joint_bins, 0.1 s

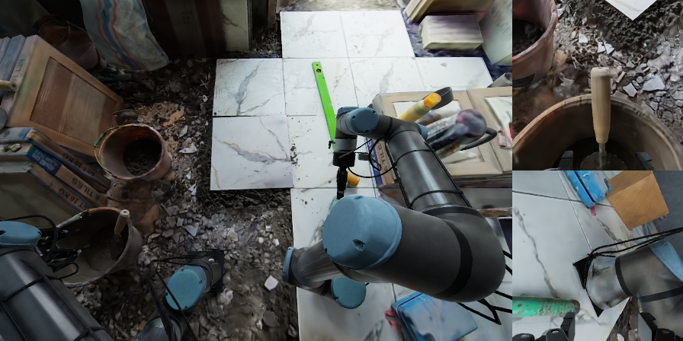R joints 72 -72 101 -57 255 -75, 301 -290 168, -89 2 -45, -41 39 82, 62. L joints 151 -102 113 -95 -110 -74, 144 604 250, 25 -25 -94, -70 -72 0, 60. Camera 190 24 884, 28 1 -96, 0 -100 -1

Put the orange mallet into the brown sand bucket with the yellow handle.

120 111 141 108 134 146 181 128 128 128 128 128 128 176
